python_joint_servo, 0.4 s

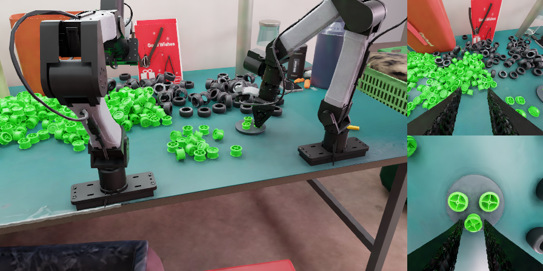R joints 30 83 40 -38 -6 -28, 209 -173 32, 10 16 -98, 84 -54 0, 38. L joints -15 55 50 -31 0 0, 304 228 243, 78 -21 -59, -27 -96 0, 47. Camera -727 307 547, 84 -26 -48, -30 -96 0
right.servo_j([0.519, 1.447, 0.705, -0.657, -0.096, -0.480])
right.gripper.move(0.038)
left.servo_j([-0.266, 0.953, 0.874, -0.542, -0.002, 0.000])
left.gripper.move(0.047)

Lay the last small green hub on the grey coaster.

right.servo_j([0.516, 1.314, 0.885, -0.994, -0.098, -0.482])
right.gripper.move(0.061)
left.gripper.move(0.048)
